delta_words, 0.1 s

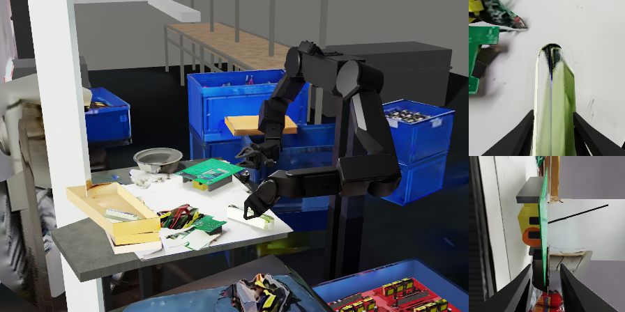R 15 731 1943, -83 3 -55, -2 -100 -2, 31. L 52 759 1533, -46 81 36, 57 -4 82, 42. Camera 793, 0 34 94, 100 0 0

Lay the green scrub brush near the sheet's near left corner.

R right 0 tipaway 0 open 1 L right 2 down 3 tipaway 0 open 34
